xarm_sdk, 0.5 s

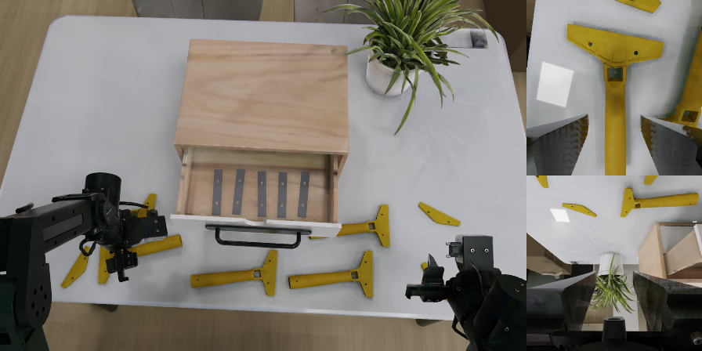R 311 -318 233, 75 0 -66, 0 100 1, 44. L 370 283 59, 0 0 -100, 97 26 0, 49. Camera 154 -14 969, 39 1 -92, 1 -100 -1
right.set_servo_cartesian([310.7, -318.3, 233.4, 179.3, 48.4, 179.2])
right.set_gripper_position(438)
left.set_servo_cartesian([370.5, 283.2, 58.5, -179.9, 0.1, 105.2])
left.set_gripper_position(493)

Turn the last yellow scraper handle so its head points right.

right.set_servo_cartesian([310.7, -318.4, 233.5, 179.3, 48.5, 179.2])
right.set_gripper_position(443)
left.set_servo_cartesian([370.5, 284.3, 23.7, -180.1, 0.0, 105.3])
left.set_gripper_position(499)
